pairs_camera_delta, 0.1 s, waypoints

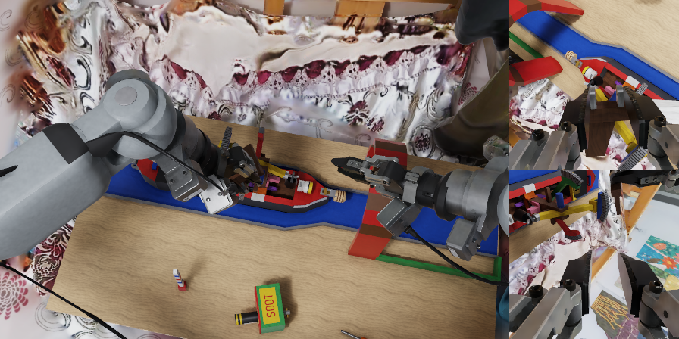R 134 -6 932, -73 -23 64, -51 -44 -74, 24. L -8 25 981, 45 27 85, -83 47 29, 29. Camera 1290, 0 -40 -92

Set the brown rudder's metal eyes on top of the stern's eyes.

R: position x=-10 y=+0 z=+4 rotation rx=+3.8 ry=+0.5 rz=-3.5 grip=-1 | L: position x=+35 y=-1 z=-16 rotation rx=+1.1 ry=+2.6 rz=+2.4 grip=-29
